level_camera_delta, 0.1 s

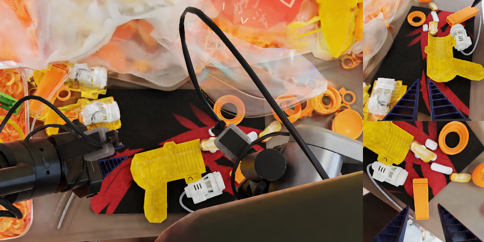R 133 849 48, -10 99 9, 69 0 72, 54. L -105 857 95, 68 70 23, 30 1 -95, 19. Camera 915, 0 98 17, 100 0 0

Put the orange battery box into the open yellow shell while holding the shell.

R499502496500500500499 L501504500498509503499
